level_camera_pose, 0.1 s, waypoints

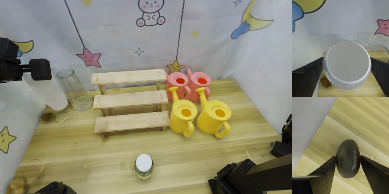R 464 464 151, 18 96 -19, -75 1 -67, 39. L -389 298 357, -7 68 73, 100 0 9, 74. Camera 532, -1 77 64, 100 1 0
R616616288518596481425501433039 L403574339493568573600500509074

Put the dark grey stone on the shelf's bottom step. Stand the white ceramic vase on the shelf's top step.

R606611290523596486439503421000 L405564334493568573600501509034
